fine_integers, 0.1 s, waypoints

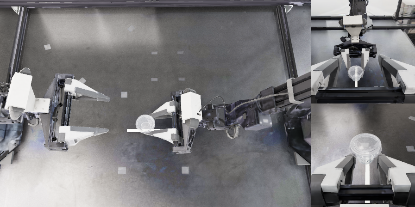R 1 12 67, -2 94 -33, 100 2 -1, 32. L -13 100 222, -2 -98 -18, -100 2 0, 60. Camera -172 -11 774, 31 1 -95, 0 -100 -1
139,1151,6683,-14372,-14618,-10093,3172,-1254,9989,22172,13258,-13465,11052,6000

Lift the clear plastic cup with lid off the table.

-2983,-6317,6002,-13870,-14978,-9708,2820,-2716,3145,16292,13951,-14627,10099,6000
